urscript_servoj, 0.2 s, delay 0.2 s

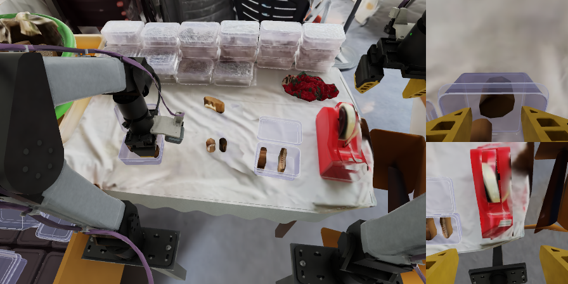R joints -8 90 98 -90 0 -1, 286 -270 233, 14 -2 -99, -12 -99 0, 68. L joints 1 86 51 -54 0 85, 242 236 48, 2 0 -100, -99 -11 -2, 38. Camera -83 7 548, 57 11 -82, 11 -99 -5
servoj([-0.1420, 1.5744, 1.7051, -1.5633, -0.0007, -0.0220]) # right
rq_move(68) # right
servoj([0.0220, 1.5034, 0.8972, -0.9457, 0.0004, 1.4856]) # left
rq_move(151) # left

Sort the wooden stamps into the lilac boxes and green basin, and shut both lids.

rq_move(64) # right
servoj([-0.2136, 1.4238, 1.0230, -1.0579, -0.0027, 1.2505]) # left
rq_move(148) # left
